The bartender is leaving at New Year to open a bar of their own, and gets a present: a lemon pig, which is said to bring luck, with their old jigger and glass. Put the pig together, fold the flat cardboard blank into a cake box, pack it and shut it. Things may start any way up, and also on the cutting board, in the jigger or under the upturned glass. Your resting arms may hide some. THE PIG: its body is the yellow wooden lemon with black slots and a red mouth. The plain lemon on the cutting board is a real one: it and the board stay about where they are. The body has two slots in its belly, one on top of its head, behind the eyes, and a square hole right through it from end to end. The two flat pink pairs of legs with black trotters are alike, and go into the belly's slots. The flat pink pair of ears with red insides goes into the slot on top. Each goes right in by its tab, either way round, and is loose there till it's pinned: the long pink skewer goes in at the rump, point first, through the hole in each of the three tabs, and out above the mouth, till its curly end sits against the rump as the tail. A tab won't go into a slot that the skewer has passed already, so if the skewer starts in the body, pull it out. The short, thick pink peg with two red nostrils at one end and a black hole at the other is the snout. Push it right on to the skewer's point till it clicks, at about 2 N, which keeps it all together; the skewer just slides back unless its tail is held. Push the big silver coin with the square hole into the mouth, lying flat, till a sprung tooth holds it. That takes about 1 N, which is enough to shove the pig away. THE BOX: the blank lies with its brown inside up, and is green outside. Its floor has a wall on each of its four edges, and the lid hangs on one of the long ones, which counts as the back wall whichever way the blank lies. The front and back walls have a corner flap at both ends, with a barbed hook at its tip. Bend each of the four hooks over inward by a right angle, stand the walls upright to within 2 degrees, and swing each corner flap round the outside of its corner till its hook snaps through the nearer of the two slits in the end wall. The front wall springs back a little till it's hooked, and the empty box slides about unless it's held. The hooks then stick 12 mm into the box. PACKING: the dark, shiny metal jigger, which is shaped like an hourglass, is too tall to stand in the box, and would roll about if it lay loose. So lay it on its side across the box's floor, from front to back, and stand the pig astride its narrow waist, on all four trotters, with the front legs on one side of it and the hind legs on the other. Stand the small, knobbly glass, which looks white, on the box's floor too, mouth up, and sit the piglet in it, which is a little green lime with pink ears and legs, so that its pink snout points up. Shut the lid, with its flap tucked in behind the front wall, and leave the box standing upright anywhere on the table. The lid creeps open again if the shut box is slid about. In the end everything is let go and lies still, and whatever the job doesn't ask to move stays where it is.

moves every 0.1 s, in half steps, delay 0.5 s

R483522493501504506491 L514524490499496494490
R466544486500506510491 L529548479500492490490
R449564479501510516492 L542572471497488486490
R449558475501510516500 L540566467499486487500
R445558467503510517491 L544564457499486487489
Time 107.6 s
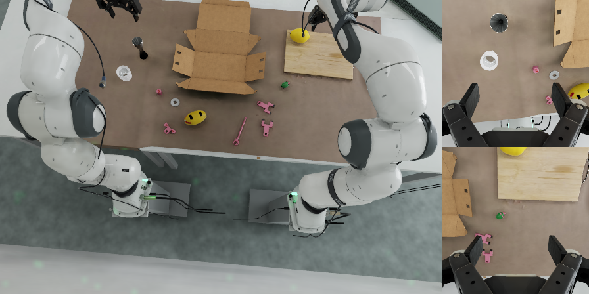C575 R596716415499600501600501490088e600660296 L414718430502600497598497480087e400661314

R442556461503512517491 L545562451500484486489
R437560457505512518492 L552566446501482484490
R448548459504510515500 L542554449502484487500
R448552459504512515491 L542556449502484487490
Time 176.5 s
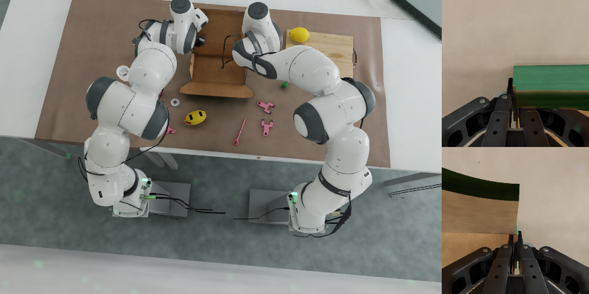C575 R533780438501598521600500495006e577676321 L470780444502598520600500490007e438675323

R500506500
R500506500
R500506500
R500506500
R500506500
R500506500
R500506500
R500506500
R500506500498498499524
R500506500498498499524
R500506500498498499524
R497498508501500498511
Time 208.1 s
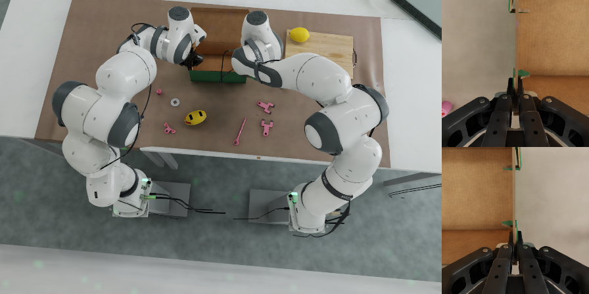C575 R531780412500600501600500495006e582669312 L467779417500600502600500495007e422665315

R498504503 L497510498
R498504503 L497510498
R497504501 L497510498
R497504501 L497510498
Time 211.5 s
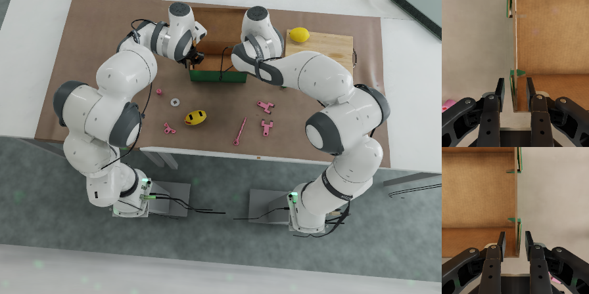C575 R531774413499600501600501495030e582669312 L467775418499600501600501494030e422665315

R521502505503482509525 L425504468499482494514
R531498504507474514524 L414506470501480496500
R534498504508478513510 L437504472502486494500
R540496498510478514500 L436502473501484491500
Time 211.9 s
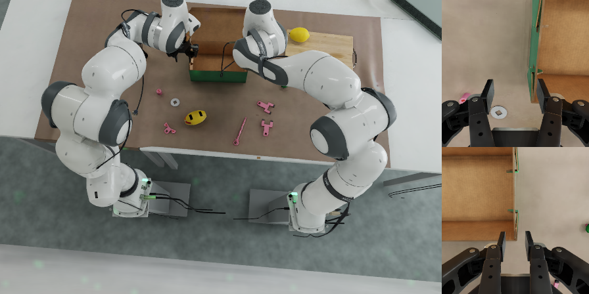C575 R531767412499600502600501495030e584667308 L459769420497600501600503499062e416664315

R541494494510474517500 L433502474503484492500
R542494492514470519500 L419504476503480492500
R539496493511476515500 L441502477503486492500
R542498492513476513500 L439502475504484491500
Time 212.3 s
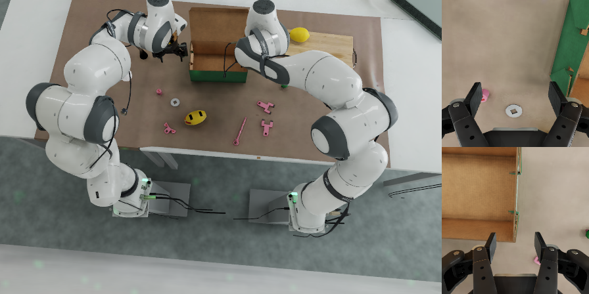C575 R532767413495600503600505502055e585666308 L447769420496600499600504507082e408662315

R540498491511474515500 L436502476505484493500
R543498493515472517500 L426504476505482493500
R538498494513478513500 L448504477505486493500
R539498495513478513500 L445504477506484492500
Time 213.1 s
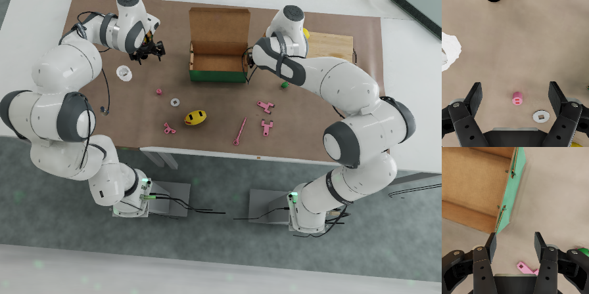C575 R541766412479597508595519525055e591662301 L423770419497600498597504523082e394661312

R539498495515476513500 L443512481506484495500
R542496495516472516500 L430516481506482495500
R537496496514478512500 L450514481506486495500
R539496495514478512500 L452524482506486495500
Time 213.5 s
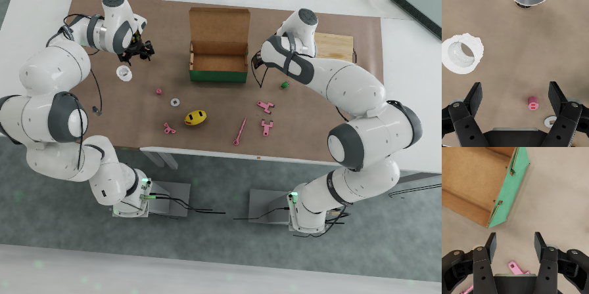C575 R545766412470595509590525537055e594661298 L412771419497600498595503531082e390661311

R539496493513476513500 L454534483506484495500
R543496490513470516500 L444546483506482495500
R536496490511478512500 L460538485506486495500
R543496490513472516500 L480528486505492496500
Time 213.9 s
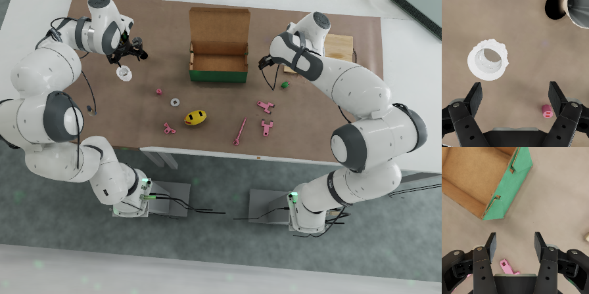C575 R550766412462592510583529548055e595661297 L400772418497600497592503538082e387661310

R547496488515466520500 L505518489
R555498487518458527500 L516512491
R563500490520456528500 L517510492
R562506494520454528500 L517510492
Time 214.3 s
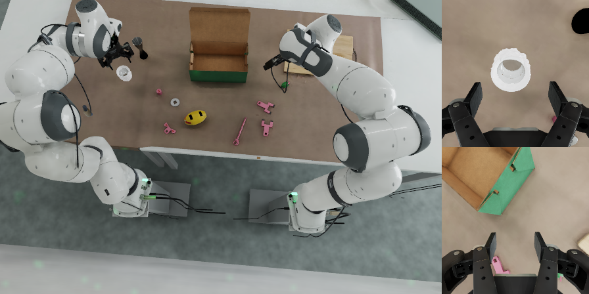C575 R555766412455589511575531558055e597661296 L390776418499600498589502546082e385661309

R559514499521454526500 L517508492
R552522506520454528500 L514504493
R549526514520454528500 L511498495
R547530520520454528500 L507512497
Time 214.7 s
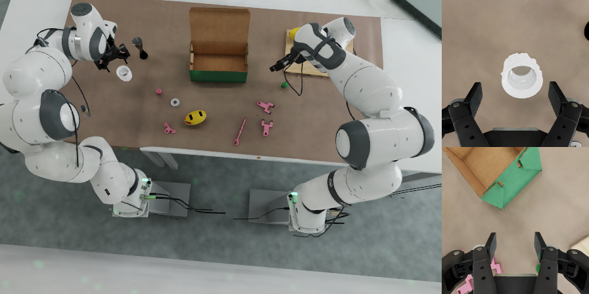C575 R561766410444583508561534571055e599661297 L387777417499600499588501548082e384661309

R547536523520454528500 L506528499
R545540523520454528500 L504540498
R542546524520456528500 L501548498
R537552523521456529500 L496548502
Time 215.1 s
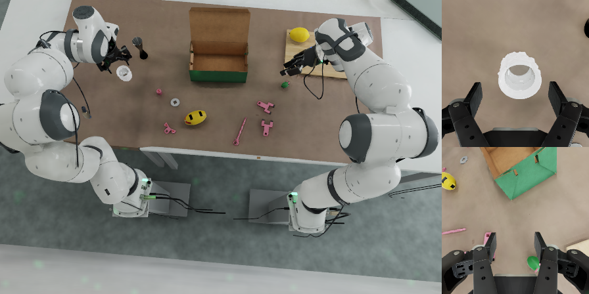C575 R569766406432573502538534586055e602662300 L388779416499600500588501548082e384661309

R534556521520454531500 L488544507
R531562521520454531500 L484532509
R529566522519454530500 L482522512498502506500
R527570521519454530500 L485512511
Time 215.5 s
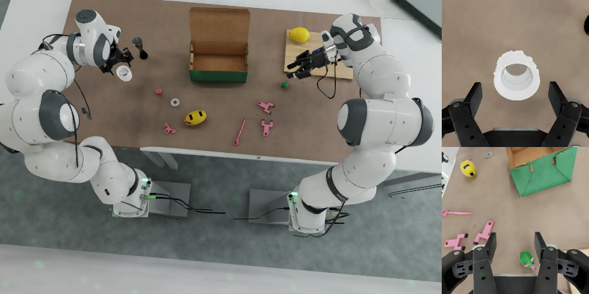C575 R575769405423563491513529595055e603666310 L390782416501600501588499548082e385661309

R526574518519452530500 L485508511
R530576513520452528500 L485504511
R535576509520450528500 L485504511
R530558509514462519500 L485502511
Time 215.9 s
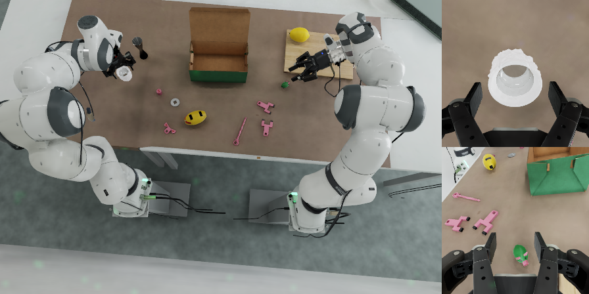C575 R579775405418553479488520597055e606674323 L391787415502600501587498549082e388661311

R525540510508476513500 L490500510
R520524509504486505500 L493498510
R519514504503490502500 L498496506
R517508500503492499500
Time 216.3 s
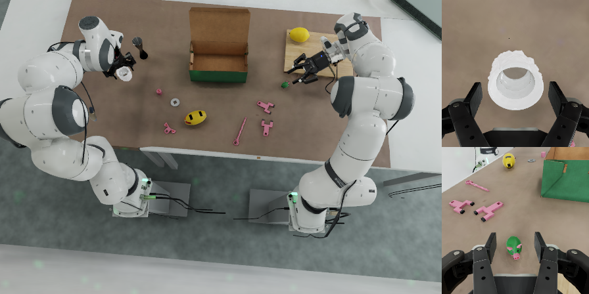C575 R581783406416543466466507594055e610685335 L391788415502600501587498548082e390661312

R517510500503492499500
R514510500 L501498496
R510512500 L502500494
R492518494 L502500494
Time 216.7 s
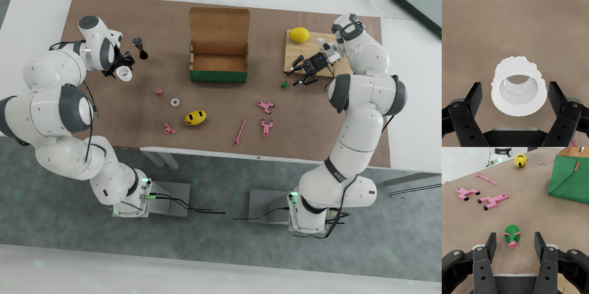C575 R582789407417538460457501590055e612694342 L389789416500600501588499548082e392661314

R477520487 L503500495
R471516485 L503498495
R470514484 L502498497
R471512485 L504498498
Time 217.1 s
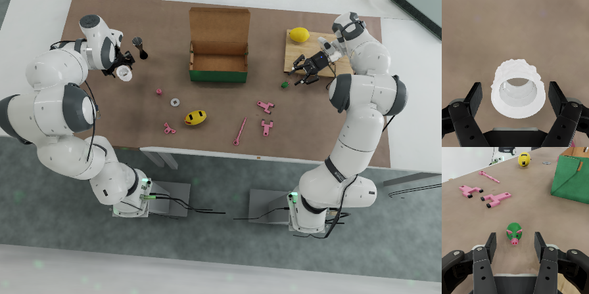C575 R584788407419540458454500589055e613694342 L389788417499600501588500548082e394661314

R472514484
R475514483501504496500e496476485
R474512482501504496500e497474483
R475510480501504496500
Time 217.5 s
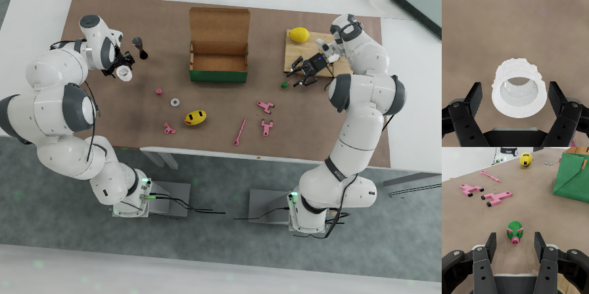C575 R582791406418538456452500588055e613696343 L389789416499600500588500548082e394661314

R477508480501506496500
R484504482501506496500
R489500485502506494500
R492496487502506494500
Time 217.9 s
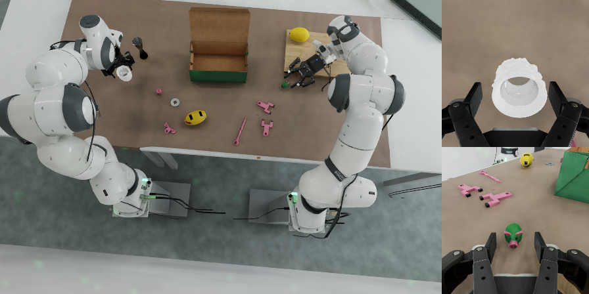C575 R579792405419537455452500588055e613696343 L389789416499600500588501548082e393661314

R493494488502506494500
R495494487502506494500
R493494486501506496500
R491492484
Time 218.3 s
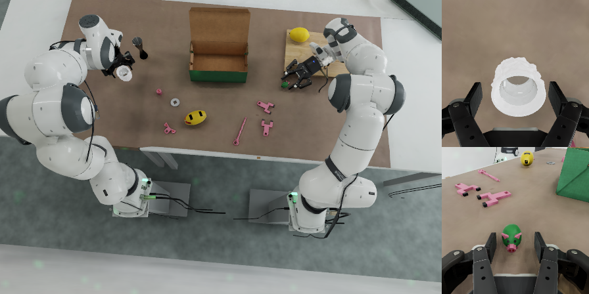C575 R577794404419537455451500587055e613696343 L389788416500600500588500548082e393661314

R492494483
R493500486
R493504488
R496508495
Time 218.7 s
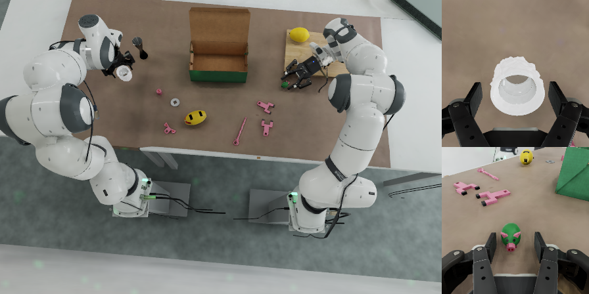C575 R577794405419538456452499588055e613695343 L389788416501600501588499548082e392661314

R497506501
R497504505
R497502508
R499502509
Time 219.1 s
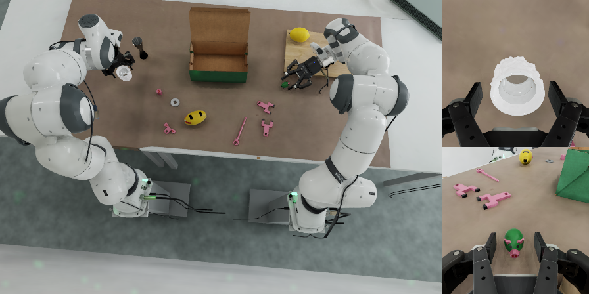C575 R576793403419539457453499588055e613692341 L389788416501600500588499548082e392661314

R499502509
R502502508
R502502508
R503502507
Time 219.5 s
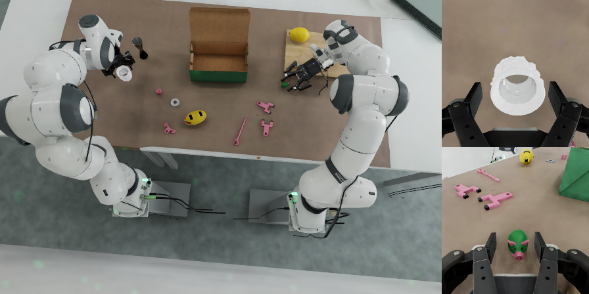C575 R576793402419539457454500589055e612692341 L389788416501600500588499548082e393661314

R503502507
R503502507
R502502504
hold
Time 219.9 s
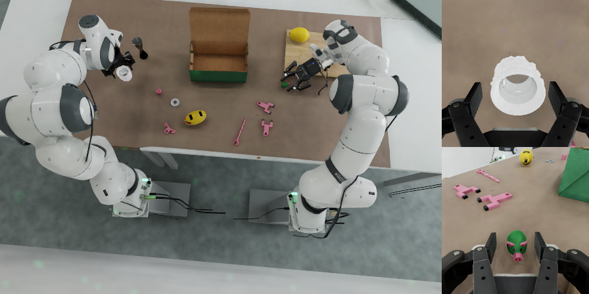C575 R576793402418539457454500589055e612692341 L389788416501600500588499548082e393661314

hold
hold
hold
hold
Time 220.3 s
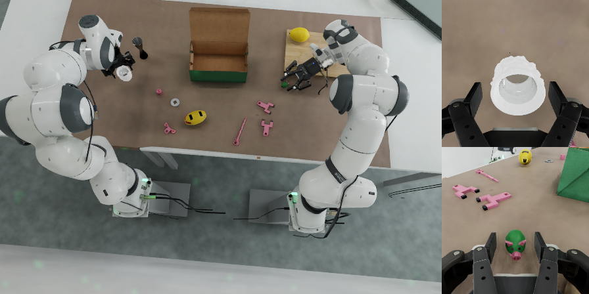C575 R576793403418539458454500589055e612692341 L389788416501600500588499548082e393661314

R499496497
R501496498500498500460 L497500501500500500460
R501498498500498500460 L499500502500500500460
R501498498500498500460 L499500502500500500460
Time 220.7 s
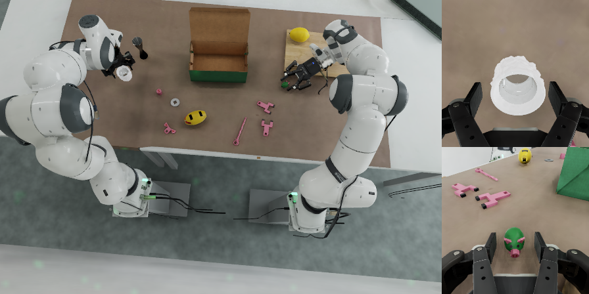C575 R576794403418539458454500589055e612693341 L389788416501600500588499548082e393661314

R501500498500500500464 L499500502500500500460
R501502498500500500474 L498502499500500500460
R501502498500500500474 L498502499500500500460
R501502498500500500474 L498502499500500500460
hold
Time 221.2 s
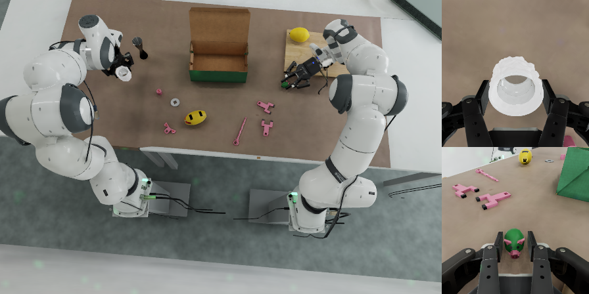C575 R576793403418539457454500589031e612693341 L389788416500600500588499548064e392661314

hold
hold
hold
R499472497 L498472499
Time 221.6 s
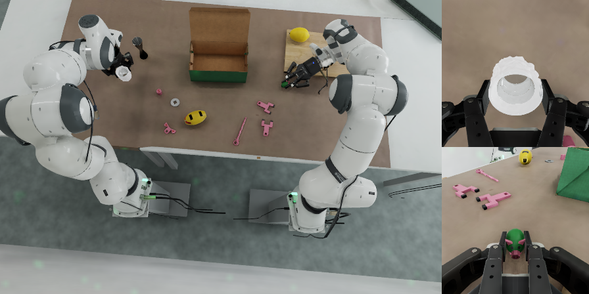C575 R576793403418539457454500589026e612692341 L389788416500600500588499548063e392661314

R499442497 L498442499
R500412500 L498412499
R500390500 L504388501501496496490
R501410498 L509402504500494493490
R502438497 L508428503502494494490
R502468494 L523434501501492496490
R500488490 L540428501498488499490
R498494489 L558412503497484501490
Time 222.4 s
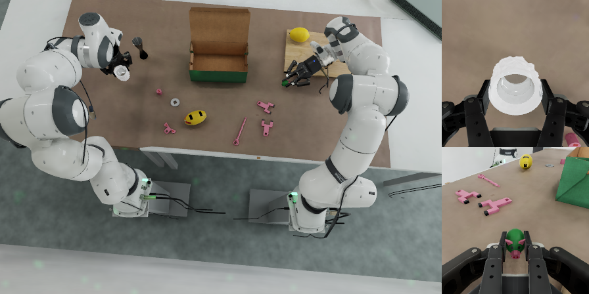C575 R576788403418538456453501588026e612691340 L388784416497600500589503546062e388661311

R498494489 L549418507499486502490
R500494490 L549416507499486502490
R498492492 L549416502499484502490
R499492494 L558412501498482499490
